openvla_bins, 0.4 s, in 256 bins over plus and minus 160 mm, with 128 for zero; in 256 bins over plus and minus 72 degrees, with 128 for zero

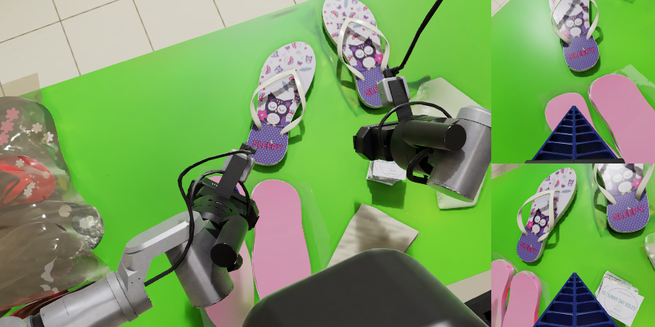R 208 -50 1096, -35 -18 92, 93 -17 32, 0. L -22 44 1091, 20 -34 92, 90 44 -3, 0. Camera 1171, 0 -23 -97

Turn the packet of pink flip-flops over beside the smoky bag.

113 160 119 120 123 131 0 111 151 122 126 127 134 0
